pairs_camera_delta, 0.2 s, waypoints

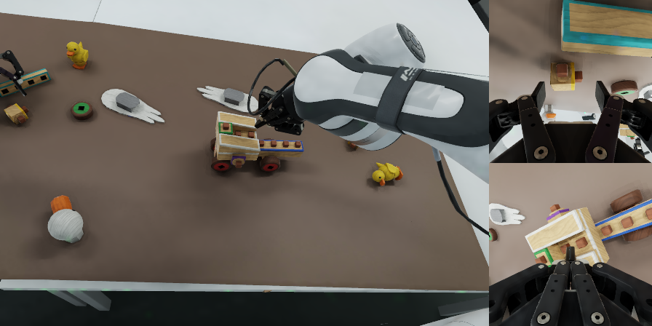R 35 -90 717, -59 23 77, 70 63 34, 0. L -575 -155 784, 44 80 41, 66 -59 47, 65. Camera 714, 16 -52 -84

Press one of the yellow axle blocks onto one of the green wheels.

R: position x=-1 y=+0 z=+0 rotation rx=+0.0 ry=-0.1 rz=+0.0 | L: position x=-3 y=+5 z=+3 rotation rx=+0.1 ry=-1.7 rz=+0.3
